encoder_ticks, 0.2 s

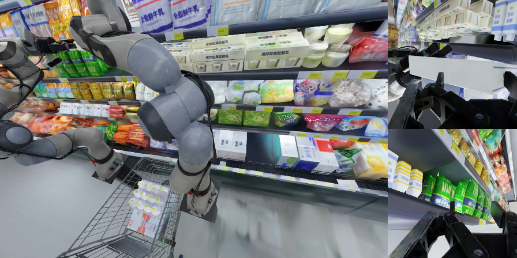R joints 71 -15 -15 -96 7 132 -12, 351 158 211, 31 71 -64, -91 41 2, 56. L joints 16 -53 11 -128 -68 94 67, 327 307 247, 52 -83 -20, 82 55 -14, 88. Camera -230 -561 442, 55 34 -76, 33 -93 -18
2859,1881,1879,959,2125,3545,1906,56,2232,1444,2178,587,1273,3117,2811,88

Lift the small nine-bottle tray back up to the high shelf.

2853,1895,1881,958,2120,3578,1920,15,2210,1481,2163,616,1254,3123,2827,88
